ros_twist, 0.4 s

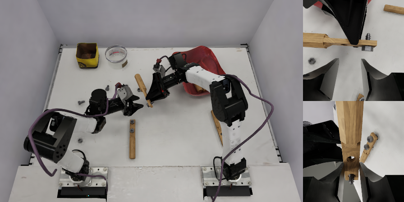R 322 21 135, -21 89 -41, 12 -39 -91, 26. L 305 73 133, 43 -89 -16, -90 -44 0, 42. Camera -164 18 978, 49 0 -87, -1 -100 0

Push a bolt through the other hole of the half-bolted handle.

right_twist: {linear: {x: -0.005, y: 0.003, z: 0.001}, angular: {x: 0.00, y: 0.00, z: 0.00}}
right_gripper: {position: 0.000}
left_twist: {linear: {x: 0.078, y: 0.096, z: -0.034}, angular: {x: 0.21, y: 0.28, z: 0.58}}
left_gripper: {position: 0.043}
